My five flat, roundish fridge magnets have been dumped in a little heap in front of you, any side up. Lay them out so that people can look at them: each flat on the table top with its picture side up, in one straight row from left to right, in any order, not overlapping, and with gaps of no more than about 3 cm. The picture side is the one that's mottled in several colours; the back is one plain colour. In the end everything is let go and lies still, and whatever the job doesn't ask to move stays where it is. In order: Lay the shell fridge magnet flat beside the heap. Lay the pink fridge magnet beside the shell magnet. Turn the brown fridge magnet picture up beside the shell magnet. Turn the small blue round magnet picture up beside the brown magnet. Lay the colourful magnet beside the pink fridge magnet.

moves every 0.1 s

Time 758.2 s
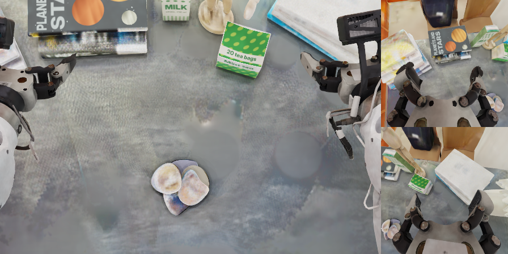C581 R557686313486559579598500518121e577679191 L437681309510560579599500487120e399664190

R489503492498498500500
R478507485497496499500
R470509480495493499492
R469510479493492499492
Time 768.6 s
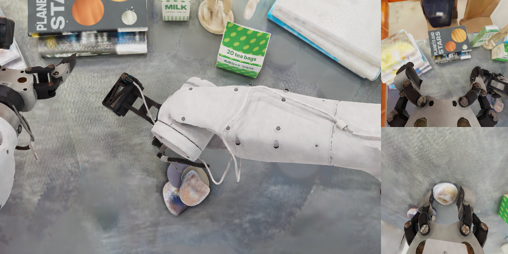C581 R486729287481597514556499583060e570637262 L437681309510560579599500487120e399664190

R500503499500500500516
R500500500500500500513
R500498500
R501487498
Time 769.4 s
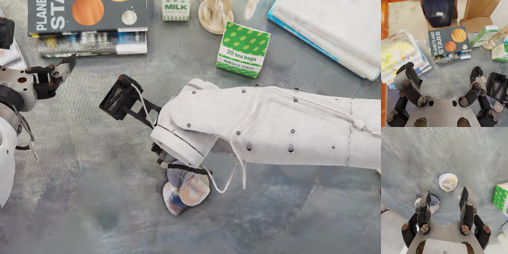C581 R487718284481597514555499583074e573634263 L437681309510560579599500487120e399664190

R499494498
hold
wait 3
R503502491500499500500
R507502482500497500500
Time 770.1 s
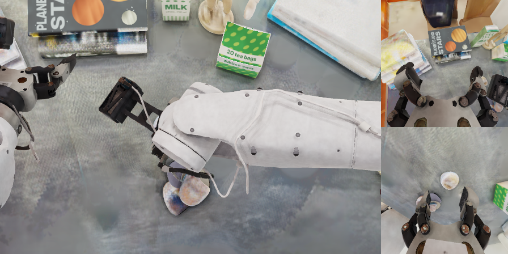C581 R488718282481597514555499584074e575634262 L437681309510560579599500487120e399664190

R511504471499493500500
R513505467499491501500
R512505470499491501500
R511505472498491501500
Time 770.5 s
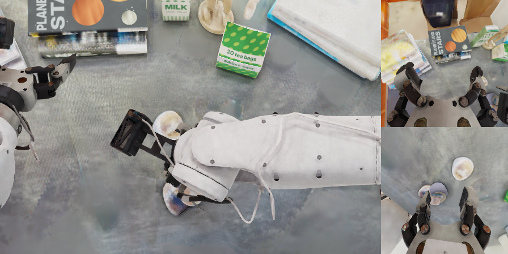C581 R492719270478597510545501589074e581634261 L437681309510560579599500487120e399664190

R510504474499490501500
R510504477499491500500
R506503485499495500500e508505495
R504502490500495501500e507506495
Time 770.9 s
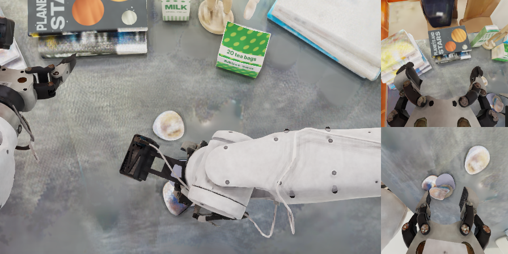C581 R495720262476597507535502594074e585635259 L437681309510560579599500487120e399664190

R504503488499495501500
R504503489499495500500
R504503491499495500500
R503502492499496501500
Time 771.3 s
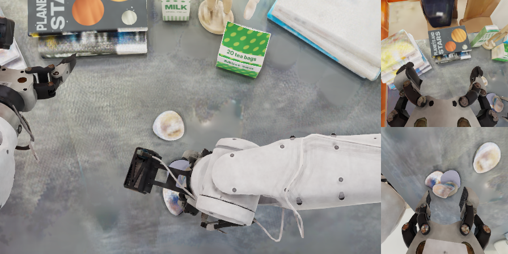C581 R497721259475597504529503596074e587635258 L437681309510560579599500487120e399664190

R503502494500497500500
R503502494500497500500
R503502493500496500500
R503502495500497500500
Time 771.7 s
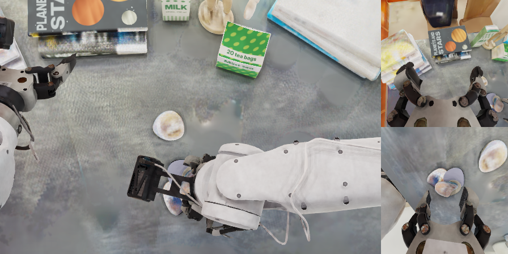C581 R498721256475597503525504597074e588635258 L437681309510560579599500487120e399664190

R502501497
hold
hold
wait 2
R500503500500498499500
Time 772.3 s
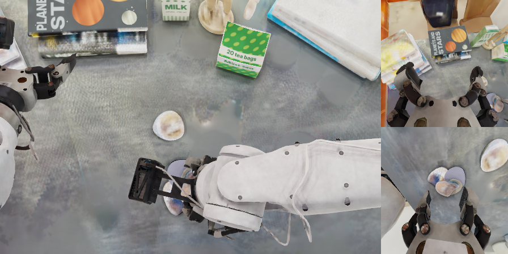C581 R498722256475597502524504597074e588635258 L437681309510560579599500487120e399664190

R500506501501496498500
R500507501501496498500
R500507501501496498500
R500507501501496498500
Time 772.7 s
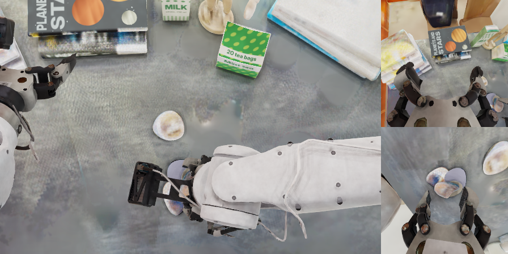C581 R498724256477597502518502598074e586635258 L437681309510560579599500487120e399664190

R499506501501496498500
R500506500
R500505500
R500506500
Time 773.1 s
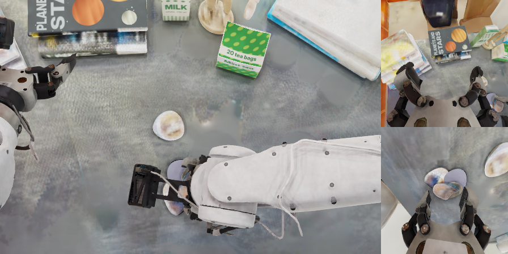C581 R498726256478598503515501599074e585635259 L437681309510560579599500487120e399664190

R500506499
R500506499
R500505499
R500504499
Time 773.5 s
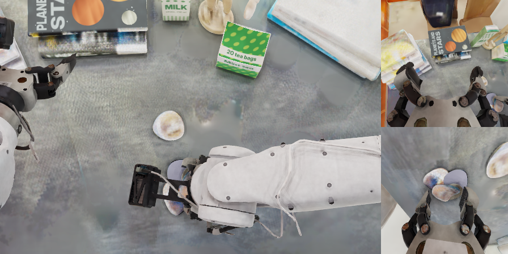C581 R498728256478598503515501599074e584636259 L437681309510560579599500487120e399664190

R500503499
R499503499
R499504499
R500504499
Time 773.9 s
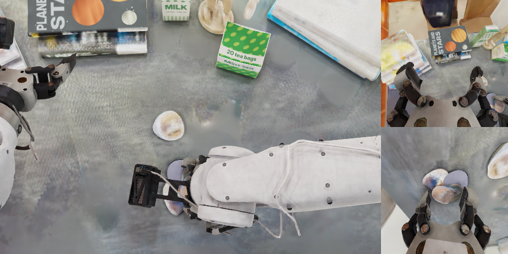C581 R498729256478598503515501599074e584637259 L437681309510560579599500487120e399664190

R500504499
R500500500
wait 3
R500500500500500500495
R500499500500500500495
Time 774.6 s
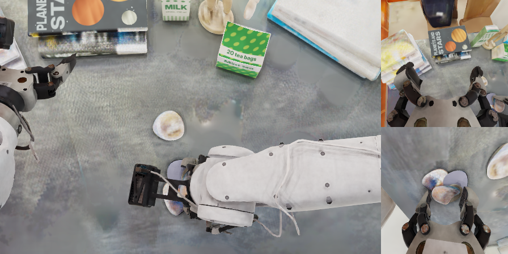C581 R498729257478598503515500599072e584637259 L437681309510560579599500487120e399664190

R500499500500500500475
R500500499500500500478
R500501498500500500485
R500500499500500500485
